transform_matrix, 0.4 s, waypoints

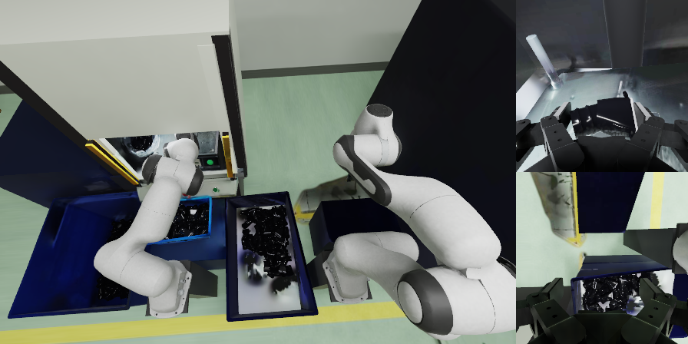R 324 -387 295, -4 0 -100, -100 2 4, 85. L 862 391 76, 82 25 -52, 19 -97 -16, 69. Camera -121 -18 1128, 49 -1 -87, -7 -100 -2
right matrix: -0.023 -0.999 -0.036 0.324 -1.000 0.023 -0.004 -0.387 0.005 0.036 -0.999 0.295; gripper: 0.085
left matrix: 0.542 0.191 0.819 0.862 -0.029 -0.969 0.246 0.391 0.840 -0.157 -0.519 0.076; gripper: 0.069

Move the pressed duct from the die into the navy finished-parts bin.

left matrix: 0.601 0.309 0.737 0.717 0.146 -0.949 0.280 0.333 0.786 -0.061 -0.616 0.067; gripper: 0.029
